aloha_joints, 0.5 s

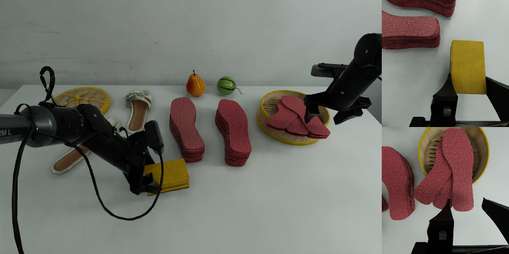R joints -6 115 -101 0 65 1, 464 -334 132, 26 -3 -97, -9 -100 0, 71. L joints -16 103 -61 -39 43 85, 331 103 57, 11 -47 -87, -97 -26 2, 60. Camera 9 24 512, 74 -2 -67, -1 -100 1
[-0.276, 1.797, -1.069, -0.680, 0.756, 1.489, 0.60, -0.101, 2.001, -1.763, 0.002, 1.133, 0.023, 0.71]

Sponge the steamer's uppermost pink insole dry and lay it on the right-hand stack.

[-0.276, 1.797, -1.069, -0.680, 0.756, 1.489, 0.49, -0.110, 2.019, -1.783, 0.021, 1.163, 0.010, 0.72]
